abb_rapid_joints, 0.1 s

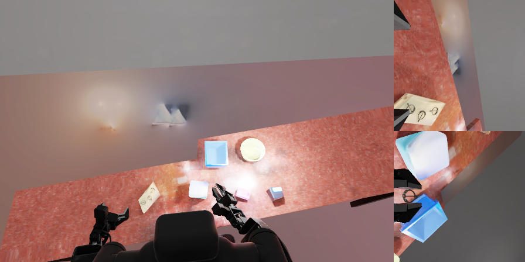R joints 35 -32 19 -120 21 8 -4, 309 -140 123, 84 38 -38, 54 -65 54, 22. L joints 53 13 24 -132 12 22 -23, 257 336 138, 79 -18 -59, -24 -97 -1, 107. Camera 37 -30 1344, 43 -2 -90, -6 -100 0
T_ROB_R: MoveAbsJ [35.3,-32.5,19.2,-120.3,20.7,7.5,-4.3], vmax, fine, tool0;
T_ROB_R: g_MoveTo 21.6;
T_ROB_L: MoveAbsJ [52.7,12.6,23.7,-132.2,11.6,22.4,-23.2], vmax, fine, tool0;
T_ROB_L: g_MoveTo 106.6;

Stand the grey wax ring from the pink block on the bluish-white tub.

T_ROB_R: MoveAbsJ [32.6,-26.6,22.2,-112.3,19.4,-0.8,-10.8], vmax, fine, tool0;
T_ROB_R: g_MoveTo 18.7;
